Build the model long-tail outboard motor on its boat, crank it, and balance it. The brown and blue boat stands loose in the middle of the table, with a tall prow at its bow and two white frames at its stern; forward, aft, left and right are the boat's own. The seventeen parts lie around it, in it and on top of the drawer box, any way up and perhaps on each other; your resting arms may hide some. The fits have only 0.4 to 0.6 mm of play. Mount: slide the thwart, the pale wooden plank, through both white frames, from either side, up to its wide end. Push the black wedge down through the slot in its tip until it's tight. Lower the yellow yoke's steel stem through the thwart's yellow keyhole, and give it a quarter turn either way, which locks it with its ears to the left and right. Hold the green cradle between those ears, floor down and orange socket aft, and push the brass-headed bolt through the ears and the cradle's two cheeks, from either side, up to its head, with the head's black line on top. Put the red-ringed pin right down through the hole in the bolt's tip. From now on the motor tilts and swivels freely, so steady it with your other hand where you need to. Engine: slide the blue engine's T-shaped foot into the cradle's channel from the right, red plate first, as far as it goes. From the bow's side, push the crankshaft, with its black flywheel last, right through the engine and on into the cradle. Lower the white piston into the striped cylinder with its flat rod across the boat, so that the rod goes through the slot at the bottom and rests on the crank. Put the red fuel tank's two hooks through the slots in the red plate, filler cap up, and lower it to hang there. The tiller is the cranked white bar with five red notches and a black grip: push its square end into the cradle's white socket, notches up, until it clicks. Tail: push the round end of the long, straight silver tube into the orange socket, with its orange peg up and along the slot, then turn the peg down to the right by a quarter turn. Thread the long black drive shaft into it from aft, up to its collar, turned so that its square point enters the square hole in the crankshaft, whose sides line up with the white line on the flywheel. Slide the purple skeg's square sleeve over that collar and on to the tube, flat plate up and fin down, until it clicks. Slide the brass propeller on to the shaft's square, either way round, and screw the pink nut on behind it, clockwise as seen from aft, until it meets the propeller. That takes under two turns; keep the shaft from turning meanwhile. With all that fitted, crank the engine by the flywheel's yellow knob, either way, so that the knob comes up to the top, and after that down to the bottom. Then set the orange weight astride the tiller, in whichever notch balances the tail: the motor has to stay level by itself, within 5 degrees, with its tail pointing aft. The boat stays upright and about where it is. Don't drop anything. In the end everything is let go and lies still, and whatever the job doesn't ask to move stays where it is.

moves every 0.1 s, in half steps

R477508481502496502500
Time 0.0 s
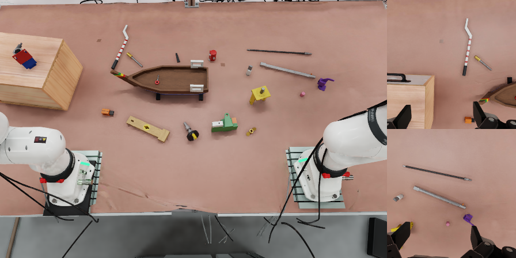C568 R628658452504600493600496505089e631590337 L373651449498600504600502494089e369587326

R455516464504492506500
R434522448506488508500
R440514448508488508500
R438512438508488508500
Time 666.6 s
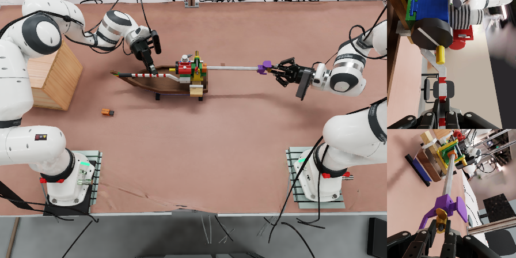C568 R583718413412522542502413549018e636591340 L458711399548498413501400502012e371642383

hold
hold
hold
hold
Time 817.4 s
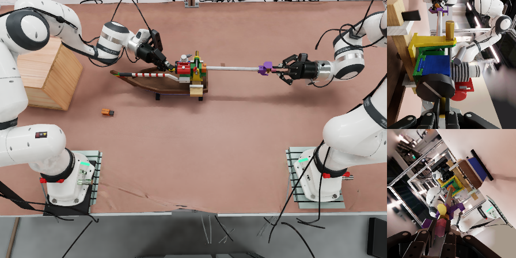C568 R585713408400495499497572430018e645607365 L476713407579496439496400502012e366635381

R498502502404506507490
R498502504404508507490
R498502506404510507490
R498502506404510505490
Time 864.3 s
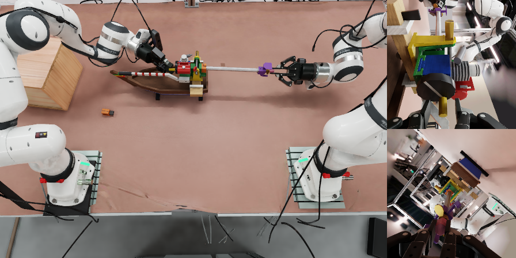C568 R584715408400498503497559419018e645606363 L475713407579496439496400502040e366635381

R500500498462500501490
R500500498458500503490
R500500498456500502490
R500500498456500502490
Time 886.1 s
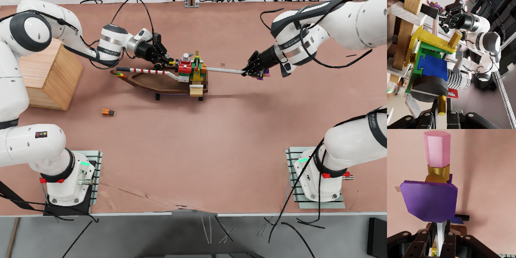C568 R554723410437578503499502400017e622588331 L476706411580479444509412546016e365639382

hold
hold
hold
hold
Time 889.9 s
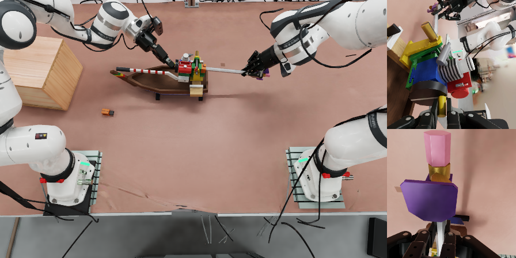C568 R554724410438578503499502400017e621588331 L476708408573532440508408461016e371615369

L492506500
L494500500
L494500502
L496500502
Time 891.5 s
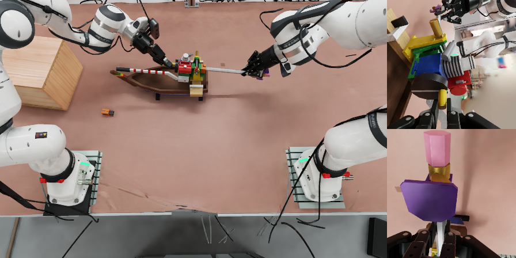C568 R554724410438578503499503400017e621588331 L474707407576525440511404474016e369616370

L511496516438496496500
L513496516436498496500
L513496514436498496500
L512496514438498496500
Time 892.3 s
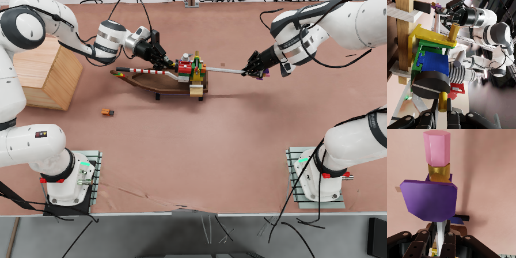C568 R554724410438578503499502400017e621588331 L475706408581491442510405529016e365631379

L504510502482504497500
L504514498504506498500
L504518494516508499500
L504522490526508499500
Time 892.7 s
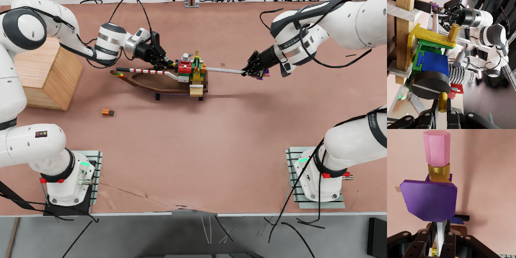C568 R554724410438578503499502400017e621588331 L475706408581487443507406532016e365633380

L502526488532510503500
L502528486536510505500
L503532484538510507500
L503534484540510507500
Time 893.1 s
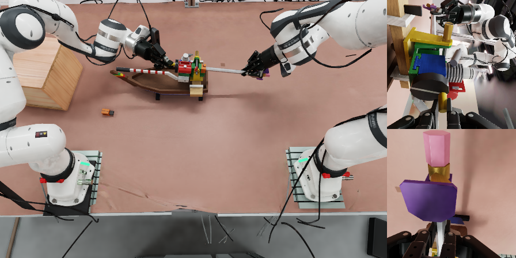C568 R554724410438578503499502400017e621588331 L475707408580493441506402519016e365631379

L501538482540510507500
L501540482540510507500
L501544482540510509500
L501542484530508509500
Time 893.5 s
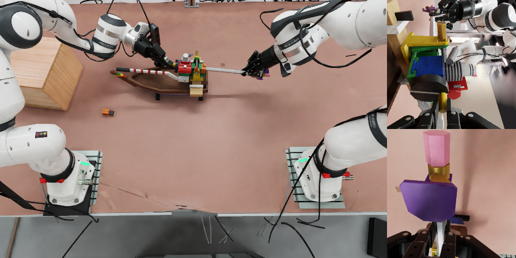C568 R554724410438578503499502400017e621588331 L475707408579504439505400500016e366627377

L501542484520508511500
L501540484512506510500
L501540484508506508500
L501540484506506508500
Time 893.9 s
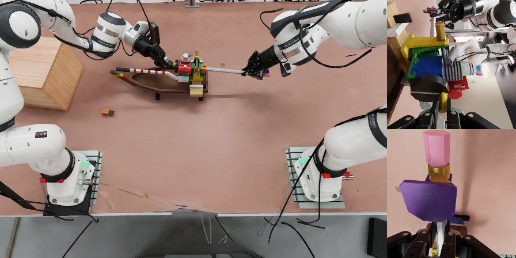C568 R554723410438578503498502400017e621588331 L475707408579508439506400495016e367625376

L501540484504506508500
L501540484504506508500
L501540484504506508500
L501540484504506508500
L501540484504506508500
L501540484504506508500
L501540484504506508500
L501540484504506508500
L500500500500500500500
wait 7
L500502498500500500516
L500502498500500500516
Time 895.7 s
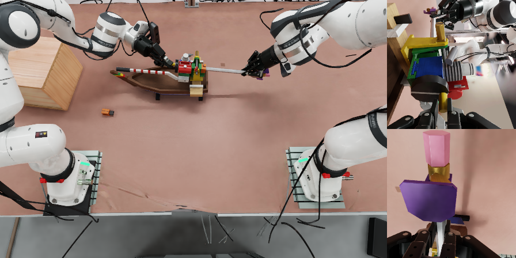C568 R554723410438578503499502400017e621588331 L475707408580508440506400495023e366625376

L500500498500502500515
L500498496
L500496498
L500496498
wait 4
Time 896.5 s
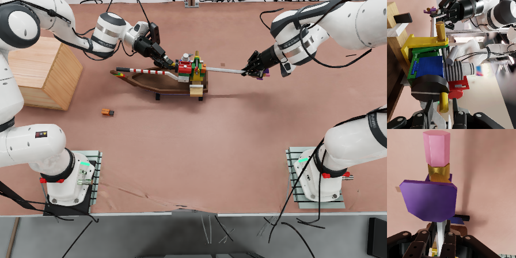C568 R554723410438578503499503400017e621588331 L475707408579508440506400495032e366625376

hold
L500500504492500502500
L502500506484500503500
L502500508476500505500
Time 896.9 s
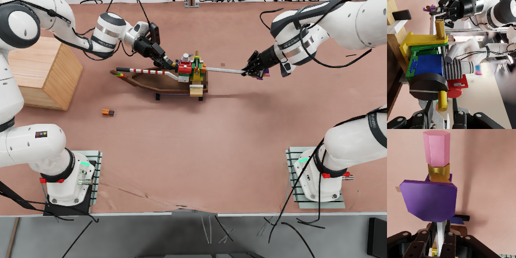C568 R554723410438578503499503400017e621588331 L475707407579507439507400497032e366625376

L504502510472500505500
L506506514470500503500
L507508518468500503500
L509508518466498503500
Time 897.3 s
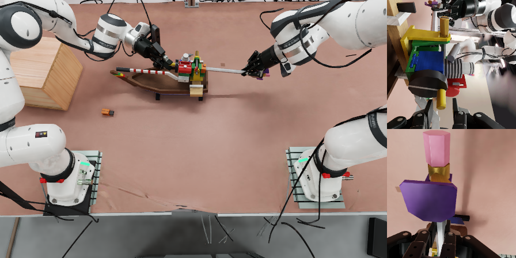C568 R554723410438578503499503400017e621588331 L474706407578501437509401509032e366628377

L509508520466498505500
L511506518474498503500
L511504518482498501500
L511502516488496500500
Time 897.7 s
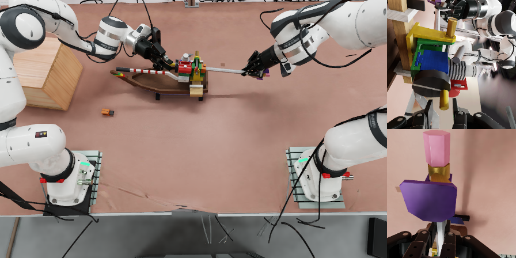C568 R554723410438578503499503400017e621588331 L474707407578497437511402518032e366631379

L512502514492496500500
L512502514492496500500
L512502514492496500500
L510504512494498500500
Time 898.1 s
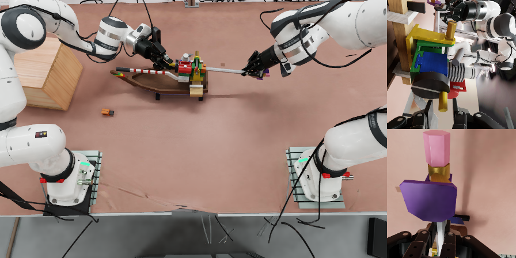C568 R554723410438578503499503400017e621588331 L475707408578496438510403520032e366632379

L508504508
L506504504
L504502502
hold
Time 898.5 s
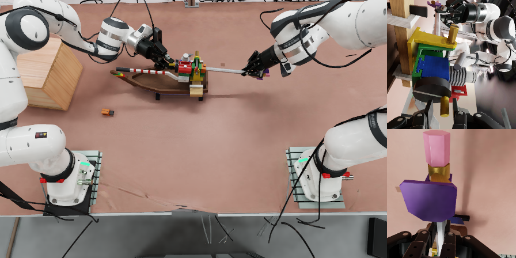C568 R554723410438578503499503400017e621588331 L476707409578494438510403522032e367634380

hold
L498498500
hold
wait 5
L498496498500500502490
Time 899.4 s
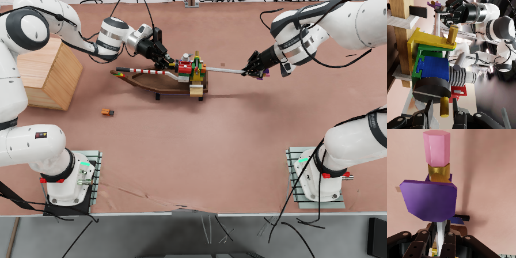C568 R554723410438578503499503400017e621588331 L476707409578494438510403522032e367634380

L498496498500500502490
L498496498500500500469
L498496498500500500478
L498496500500500500480
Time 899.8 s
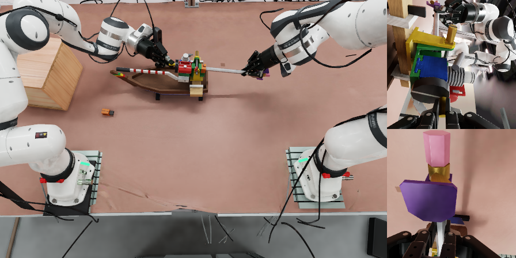C568 R554723410437578503499503400017e621588331 L476707409578493438510403523013e367634380

L498500498502500502487
L498500498502500502487
L498500498502500502487
hold
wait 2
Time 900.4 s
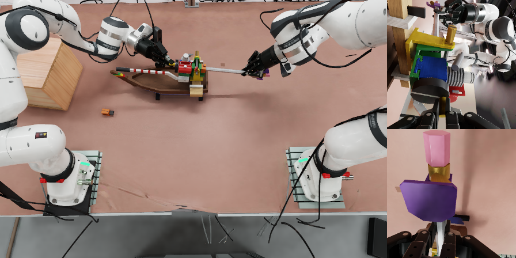C568 R554724410437578503499503400017e621588331 L476707410578494438510403522013e367633380

L498502496
L498502496
L498502496
L498502496
L498502496
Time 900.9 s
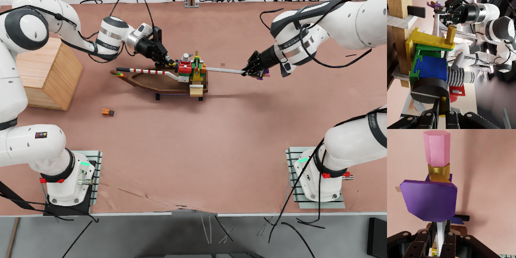C568 R554724410437578503499502400017e621588331 L476707409578494438510403522013e367633380

hold
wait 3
L498502498506500500490
L498502498514502498490
L498504496520502499490
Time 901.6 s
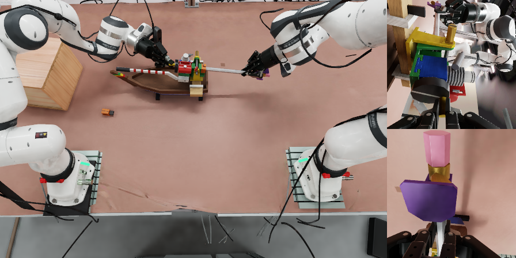C568 R554724410437578503499502400017e621588331 L476707409578496438511403520013e367632380

L498504496526502499490
L498504494526502499490
L498504494528504499490
L498506494528504499490
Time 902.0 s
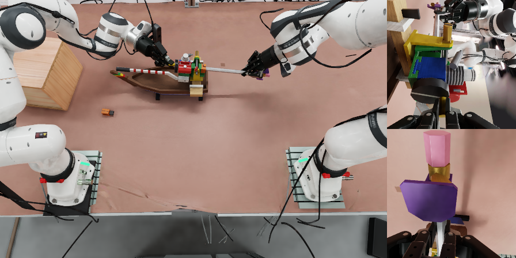C568 R554724410437578503499502400017e621588331 L476707409578503437511401509013e367629378

L498506494528504499490
L498506494520504499490
L498506494514502498490
L498506494508502498490
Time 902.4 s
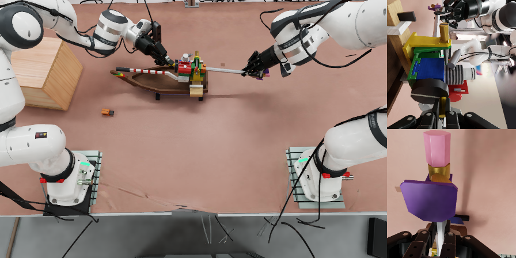C568 R554724410437578503499502400017e621588331 L476707409577509437511401500013e368626376

L498506494506502498490
L498506496
L500504496
L500504498
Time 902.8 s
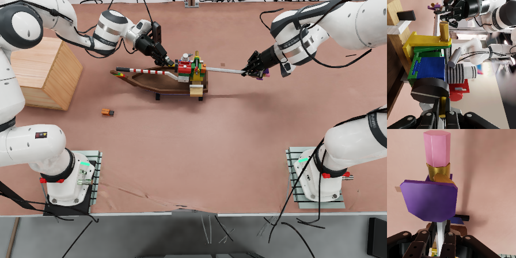C568 R554724410437578503499502400017e621588331 L476707408577509437511401499013e368626376

hold
hold
hold
hold
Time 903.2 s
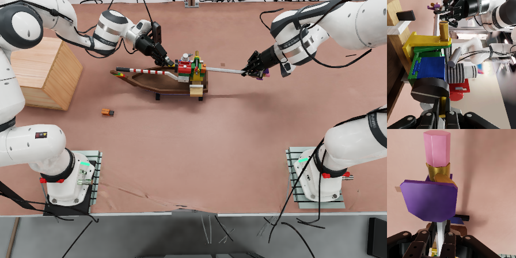C568 R554724410437578503499502400017e621588331 L476707408577509437510401498013e368625376

L500502498510502500490
L500502498518504501490
L500504496526504501490
L500504494530504501490
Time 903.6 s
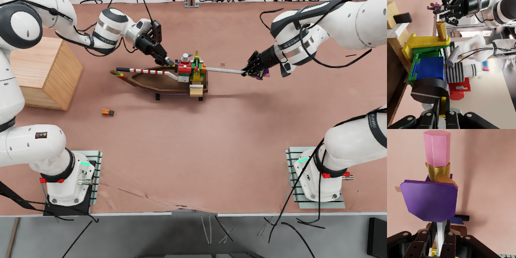C568 R554724410437578503499502400017e621588331 L476707408576515437510401489013e369624375

L500506492532502501490
L500506492532502501490
L500508490532502501490
L500508490532502501490
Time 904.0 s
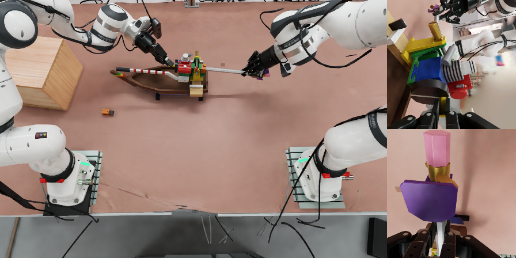C568 R554723410437578503499502400017e621588331 L476708408575524439509404474013e369619372

L500510490532504501490
L500510490532504501490
L500510490532504501490
L500510490532502501490
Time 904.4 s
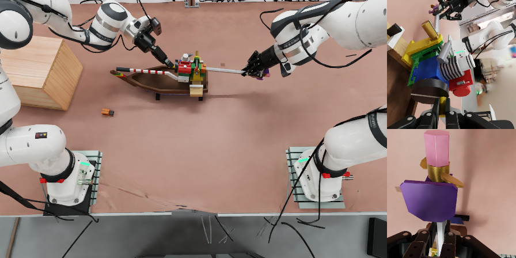C568 R554723410437578503499503400017e621588331 L476708407574534442508410458013e370614368

L500508492532502501490
L500508494532502501490
L500504496522500501490
L500502498512500500490
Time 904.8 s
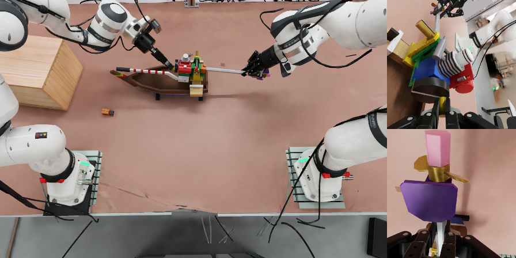C568 R554723410437578503499503400017e621588331 L475710406573544447508418443013e371608363

hold
hold
hold
hold
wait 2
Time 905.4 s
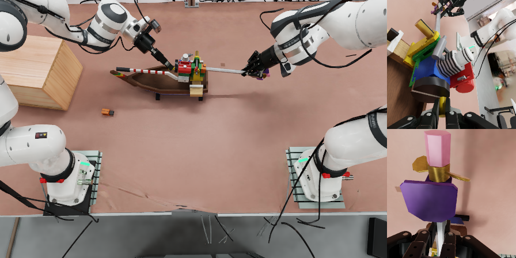C568 R554723410437578503499502400017e621588331 L475710406573545448508419442013e372608362

L502498500498498498514
L502498500498498498507
L502496500498498498507
L504496502
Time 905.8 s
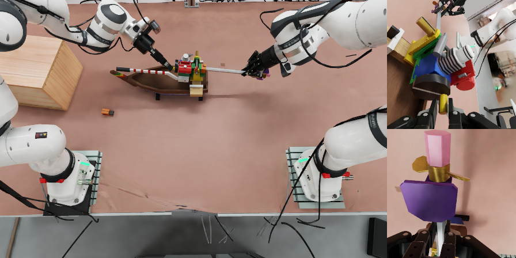C568 R554723410437578503499503400017e621588331 L475711406573545448508419442020e371608362

L508492504
L510492502
L510492502
L510492502
L508494502
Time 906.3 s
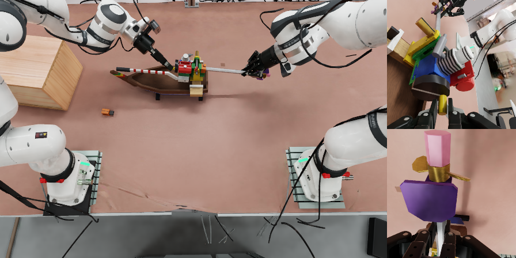C568 R554723410437578503499503400017e621588331 L475710406573544448508419442019e371608362

L506496504
L504496504
L500500502490498500500
L496502502478498501500
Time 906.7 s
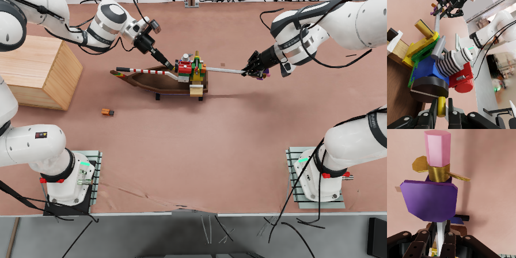C568 R554723410437578503499503400017e621588331 L475710406573544448508418443019e371608362

L494502500464496501500
L494504504454496500500
L498506506448496498500
L502508508444496498500
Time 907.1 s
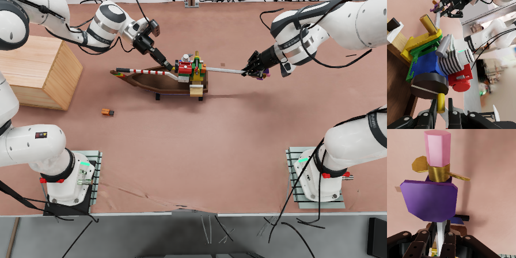C568 R554723410438578503499503400017e621588331 L474709405574535443510410459020e370611366

L502510508444496498500
L504510508444494498500
L502514508448496498500
L502516506452496500500
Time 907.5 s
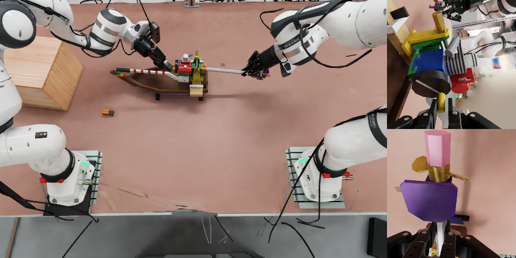C568 R554723410438578503499502400017e621588331 L474709405576522439511403479020e369618371

L502518508462498501500
L502520508470498501500
L500520508478500499500
L498522506484500499500
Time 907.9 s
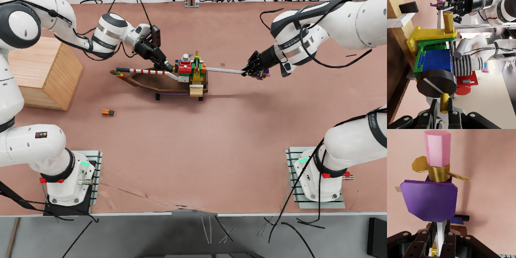C568 R554723410438578503499502400017e621588331 L475710405577513437511401492020e368623375

L498522506490500500500
L498526508494500502500
L498528510500500502500
L498532512504502502500
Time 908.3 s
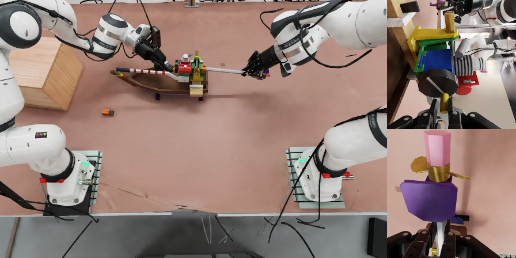C568 R554723410438578503499502400017e621588331 L475711405577512437510401493020e368624375

L496534514508502502500
L496536512510502502500
L496536510510504502500
L496536508510504504500
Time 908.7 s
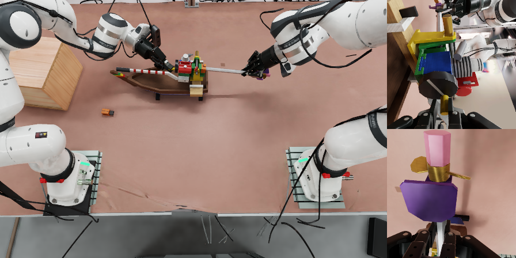C568 R554723410438578503499502400017e621588331 L475711406577513438508401490020e368624375

L496536508508504504500
L496536506506504506500
L494536502506504506500
L494536502504504506500
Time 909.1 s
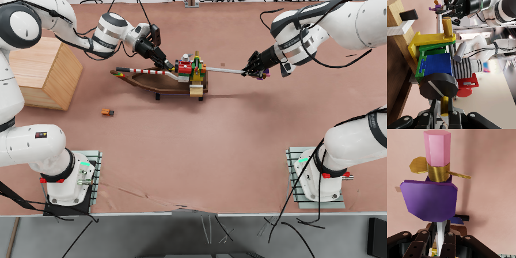C568 R554723410438578503499502400017e621588331 L475711407578514438508401488020e368624376

L494536500504504506500
L496532502502504504500
L496524502
L500514502
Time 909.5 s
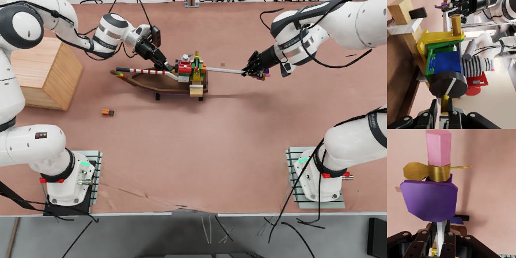C568 R554723410438578503499502400017e621588331 L474715407576517438511402486020e368625376

L500506500
hold
hold
hold
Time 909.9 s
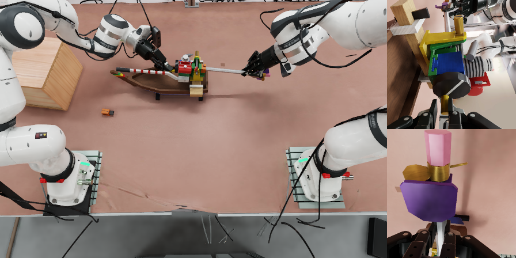C568 R554723410438578503499502400017e622588331 L474716407576516437510401487020e368626377

L500498496
L500498496
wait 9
L498496500
L500494500
L500494500500500502480
L500494500500500502480
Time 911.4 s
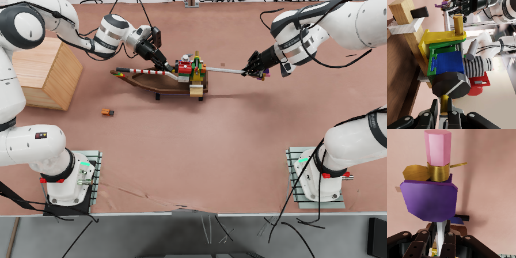C568 R554723410438578503499502400017e622588331 L474716407576516437510401487018e368626377

L500496500500498502482
L498500500500498502488
L498500500500498502488
L498500500502498502488
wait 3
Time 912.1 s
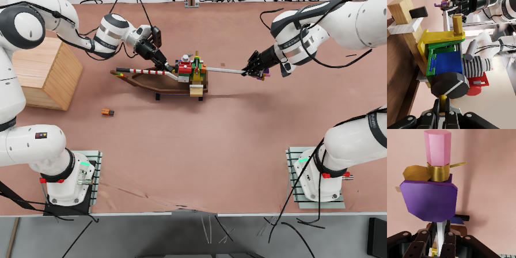C568 R554723410438578503499502400017e622588331 L474715407576516437510401487012e369626377

hold
hold
hold
hold
